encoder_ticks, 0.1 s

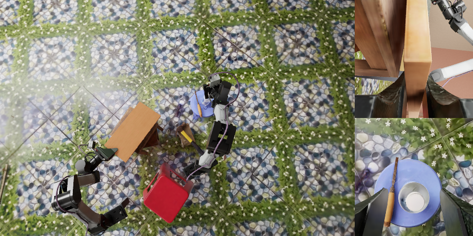R joints -44 114 66 6 -24 -25, 391 -606 415, 77 -17 -62, -17 -98 6, 62. L joints -9 135 41 81 62 -80, 339 90 404, 32 -94 -11, 5 -9 99, 15. Camera 165 -240 1483, 15 -8 -99, -49 -87 0
1548,3348,2797,2116,1771,1768,62,1947,3582,2514,2972,2752,1139,15

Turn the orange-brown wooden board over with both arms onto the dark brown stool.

1539,3370,2791,2097,1769,1782,62,1947,3582,2514,2971,2752,1139,0
